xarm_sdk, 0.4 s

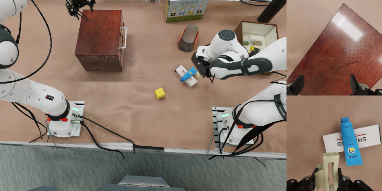R 259 -322 121, -1 -2 -100, 89 46 -1, 41. L 488 382 331, 0 0 -100, 63 -77 0, 88. Camera -248 27 1080, 34 2 -94, 4 -100 0
right.set_servo_cartesian([259.3, -322.0, 121.2, -179.2, 0.8, 117.6])
right.set_gripper_position(390)
left.set_servo_cartesian([487.8, 382.4, 330.7, -180.0, 0.1, 39.3])
left.set_gripper_position(846)

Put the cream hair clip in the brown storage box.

right.set_servo_cartesian([301.6, -380.7, 171.4, -180.1, 0.0, 113.5])
right.set_gripper_position(8)
left.set_servo_cartesian([487.7, 382.4, 330.8, -180.0, 0.1, 39.3])
left.set_gripper_position(849)
